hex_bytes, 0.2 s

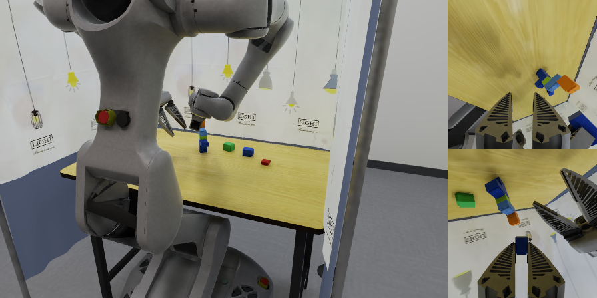R -97 318 1269, -11 25 96, -94 -34 -2, 32. L -188 405 1211, 56 79 -25, 65 -23 73, 58. Camera 529, 0 38 93, 100 0 0

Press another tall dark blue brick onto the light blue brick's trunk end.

8FB7B080B70279E580FFF800800800800800800805
